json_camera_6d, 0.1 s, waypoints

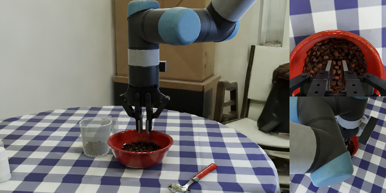R -2 74 836, 1 97 23, 98 4 -20, 13. Camera 351, 0 -97 -23
{"arm": {"position": [-0.002, 0.074, 0.836], "rotation": [0.200, -0.223, 0.954, 0.980, 0.040, -0.196], "gripper": 0.013}}

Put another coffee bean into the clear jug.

{"arm": {"position": [-0.002, 0.098, 0.848], "rotation": [0.279, -0.228, 0.933, 0.960, 0.064, -0.272], "gripper": 0.012}}
